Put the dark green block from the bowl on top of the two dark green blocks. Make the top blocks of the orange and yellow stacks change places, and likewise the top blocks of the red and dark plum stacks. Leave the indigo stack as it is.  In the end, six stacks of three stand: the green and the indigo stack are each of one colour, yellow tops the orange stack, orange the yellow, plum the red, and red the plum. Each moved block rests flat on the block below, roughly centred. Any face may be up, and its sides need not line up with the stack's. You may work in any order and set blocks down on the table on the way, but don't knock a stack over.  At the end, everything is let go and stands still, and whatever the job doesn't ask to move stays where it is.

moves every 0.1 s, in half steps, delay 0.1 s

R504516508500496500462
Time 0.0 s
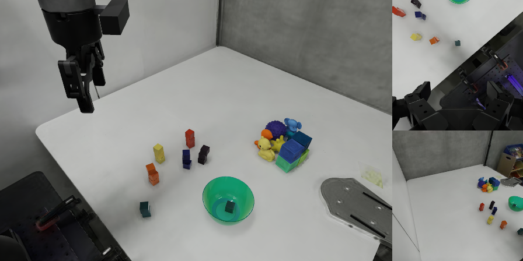C543 R450570345497600498506498400085

R506532515500494500462
R511566531500488500464
R512590542502486501480
R515614551502482501494
R515618551502484501500
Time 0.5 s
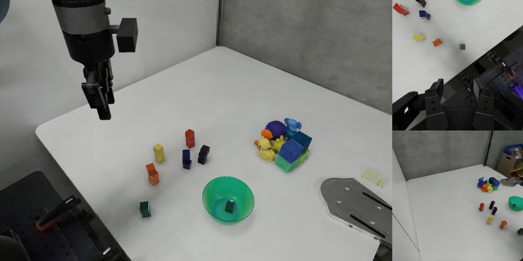C543 R453582351498600498513499401047

R515622551500482500500
R513622549500484500500
R513626549500482500500
R512626546502484501500
R510626546502482501500
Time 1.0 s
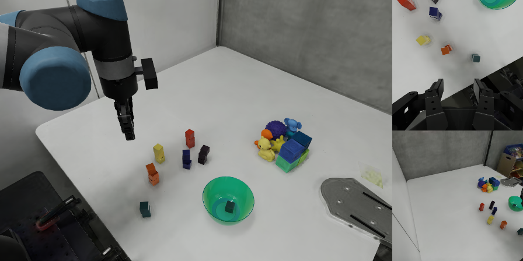C543 R458609363499600499526500403047

R509626543502482501500
R508626539500482500500
R505628535500484500500
R502616526499484502500
R498606518499482502500
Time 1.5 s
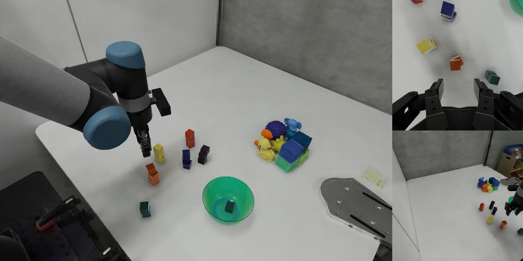C543 R462636372501600501538501408047

R496572507499486502500
R493548502499490502500
R492520497
R492512497
R492504497
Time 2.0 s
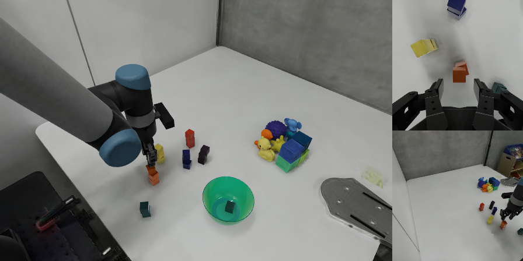C543 R462649374500600501546501411047

R492504497
R494502498
R496502499
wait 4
R503514499
R506528500
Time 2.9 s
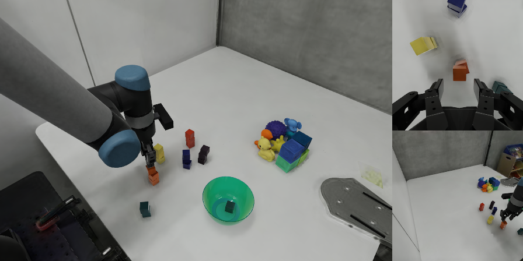C543 R462649374500600501546501411047

R506544500
R506548500
R504544499
R504538499
R503524499
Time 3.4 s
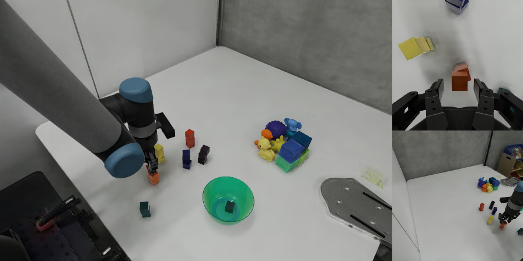C543 R462658374499600501546501411047

R503516499
R503504499500500500460
R503502499500500500460
R501482503500500500460
R500464506501502498470
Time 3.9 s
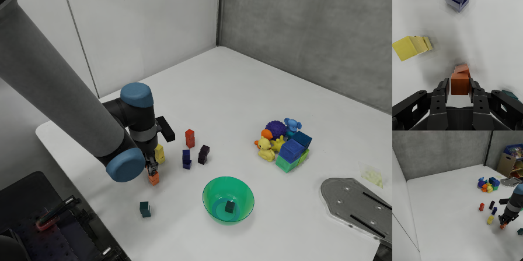C543 R462661374499600500546501411027

R473466537501502498476
R448478567501500498476
R437520582500500500476
R446552575
R465576549
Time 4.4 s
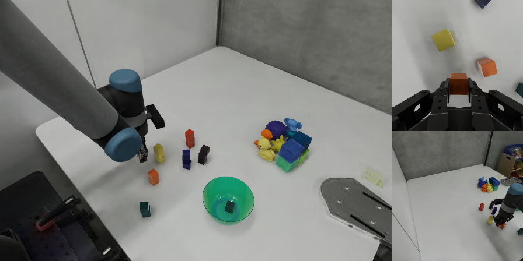C543 R453659385499600500546501411024

R479574531
R496558513
R501544511
R504522506
R503512503
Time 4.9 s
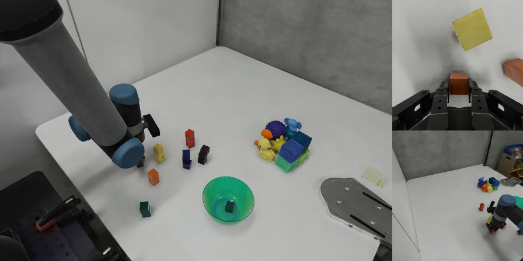C543 R448673390499600500546501411024

R505500504501500498523
R503500503501500498523
R503498503501500498523
R504500501500500500515
hold
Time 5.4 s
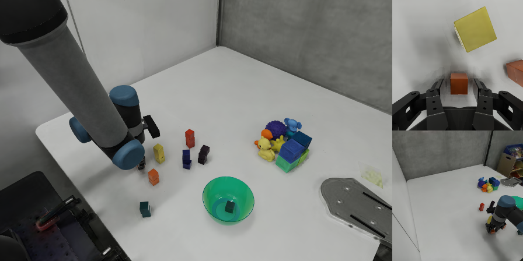C543 R448674391500600500546501411045

hold
hold
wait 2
R502482501
R502466501
R508432503501486498500
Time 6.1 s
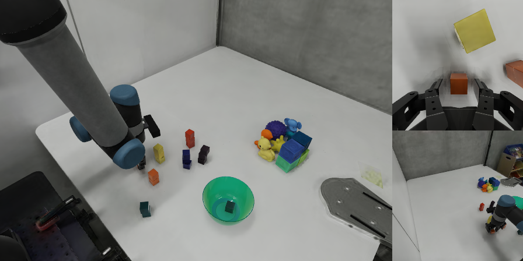C543 R449672391499600500546500411046

R513410504501472498500
R542402514500460500500
R566412522500458500500
R584440528500458500500
R581462529500458500500
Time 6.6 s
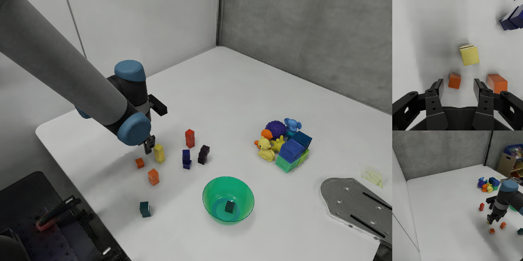C543 R457654394500600500566500425046

R555492518500468500500
R528508509500478500500
R506512500500492500500
R504504499
hold
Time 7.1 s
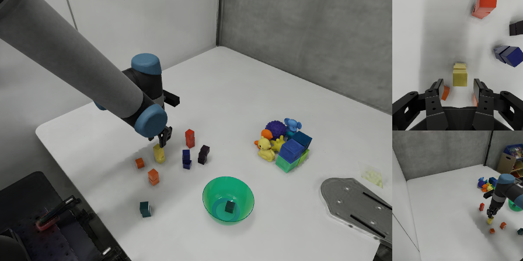C543 R466653397500600500580500439046

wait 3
R503510499
R503520499
R501530498
R499532497
R499532497
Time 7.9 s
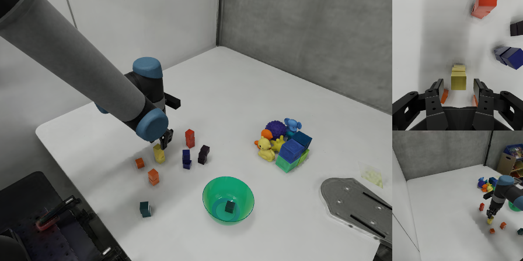C543 R466656397500600500579500439046

R499530497
R497522497
R497516497
R497508497500500500460
R497504497500500500460
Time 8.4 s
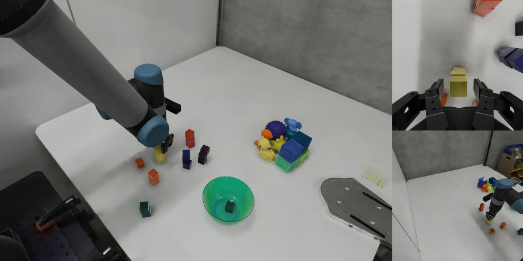C543 R467660397500600500579500439045

R497488495500500500460
R497472495500500500471
R495450471499506502476
R492440449499514502476
R491444419500520500476
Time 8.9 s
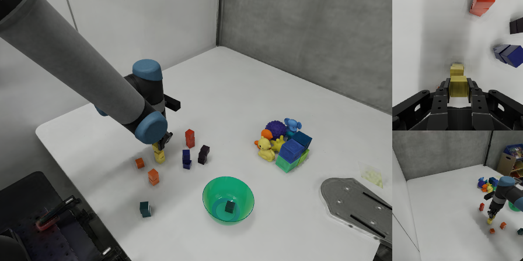C543 R466654394500600500578500438024

R489458406500522500490
R489482406500522500490
R490498417500522500490
R494512449500516500490
R496514473500510500490
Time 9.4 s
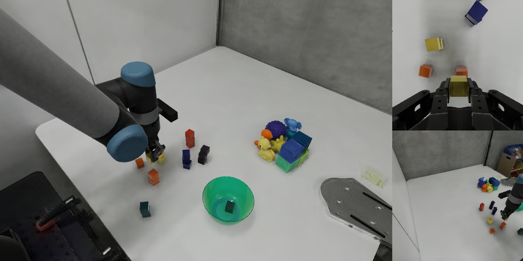C543 R465648375500600500567500426024

R498510493
R497506495
R497502497
R496502499
hold
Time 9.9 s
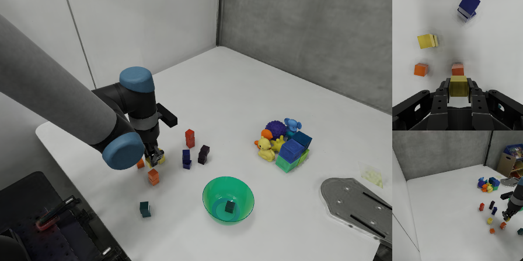C543 R464650373500600500565500424024

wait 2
R498514499
R498526499
R498538499
R500540500
R498538499
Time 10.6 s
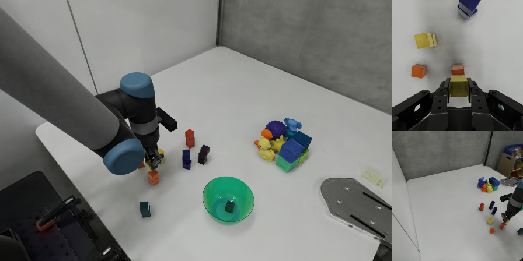C543 R464654373500600500564500424024

R498534499
R498524499
R500516500
R498506499500500500523
R498502499500500500523
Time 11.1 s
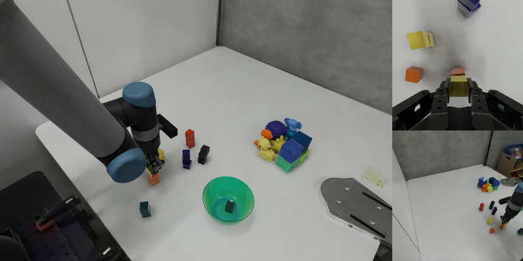C543 R464660373500600500564500424024

R500500500500500500523
R500500500500500500515
hold
hold
hold
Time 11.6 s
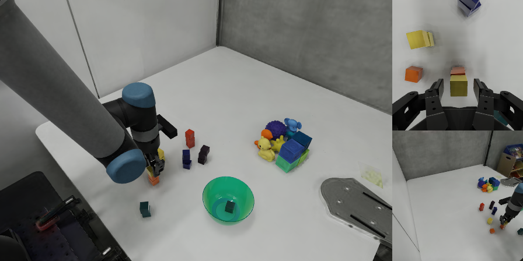C543 R464660373500600500564500424046

R502484501
R501468503
R491438516500504500500
R479418527500510500500
R457436555500514500500
R440468575500516500500
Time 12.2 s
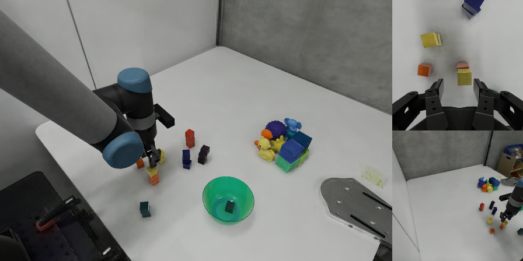C543 R461650376499600500561500421046

R436526578500516500500
R444560568501516498500
R465584543500516500500
R478582529500516500500
R492560512500512500500
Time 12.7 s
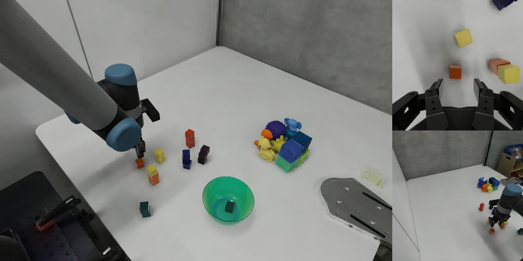C543 R450658390500600500551500414046

R496538507501508498500
R501514504
R499506502
hold
hold
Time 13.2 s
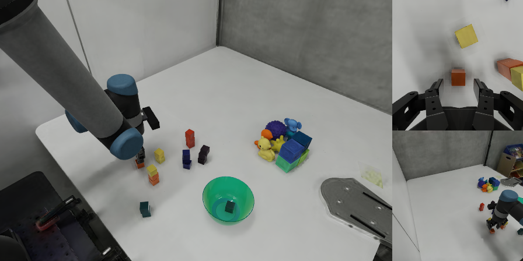C543 R449665391500600500546500411046

hold
R499510502
R500520500
R500532500500502500500
R500534500
R500532500
R502528501
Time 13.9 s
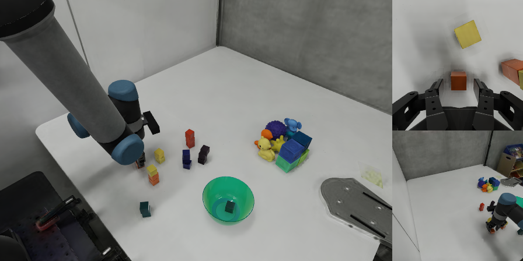C543 R449670391500600500545500411046

R502518501
R502512501
R502504501502500501460
R502502501500500500460
R502484501500500500460
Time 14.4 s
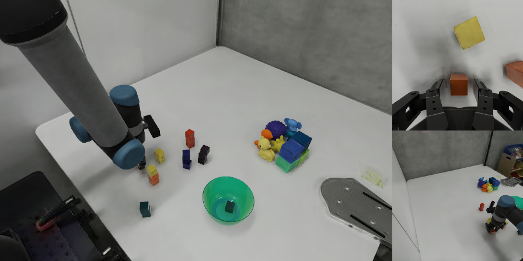C543 R449674391500600500546500411037

R504470501500500500471
R521440507500492500476
R538424513500484500476
R559410519500480500476
R566410524502480501490
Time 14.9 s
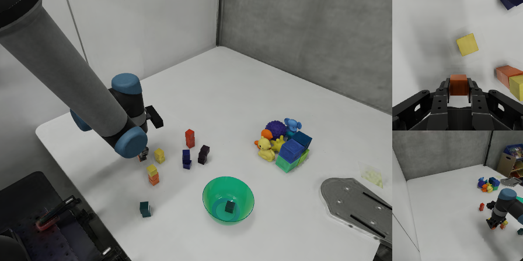C543 R453663392500600500551500414024

R568422524502480501490
R566436524500478500490
R547468516500484500490
R530490510500490500490
R512504502
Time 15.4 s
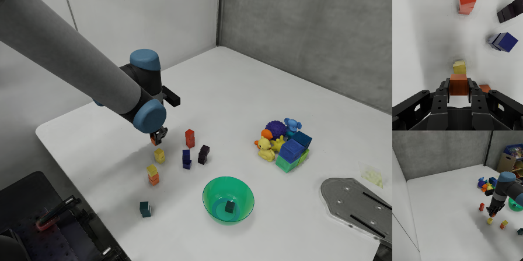C543 R465650397499600500563500423024

R508500501
R504498499
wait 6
R501512498
R499524497
R499538497
